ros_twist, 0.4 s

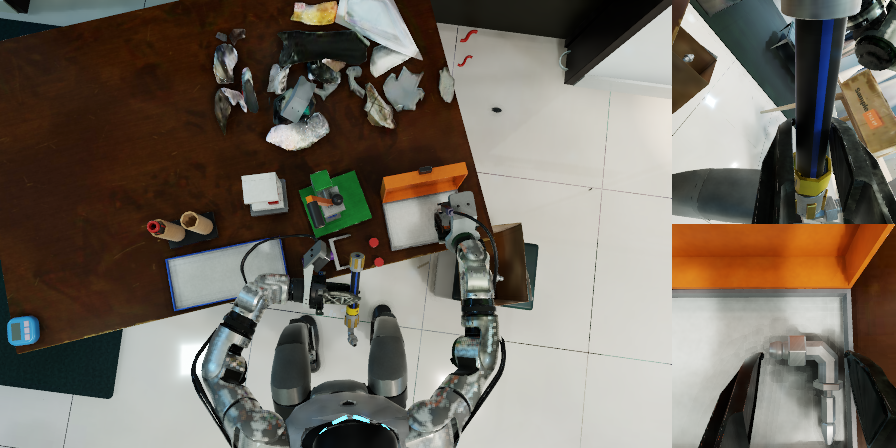R 392 -257 25, 67 8 -74, 12 -99 0, 50. L 224 -34 117, -13 -99 -7, -54 1 84, 17. Camera 261 5 1189, 10 -1 -99, -5 -100 0

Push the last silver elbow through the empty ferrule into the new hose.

right_twist: {linear: {x: 0.008, y: 0.001, z: -0.010}, angular: {x: 0.00, y: 0.00, z: 0.00}}
right_gripper: {position: 0.050}
left_twist: {linear: {x: 0.000, y: 0.000, z: 0.000}, angular: {x: 0.00, y: 0.00, z: 0.00}}
left_gripper: {position: 0.000}
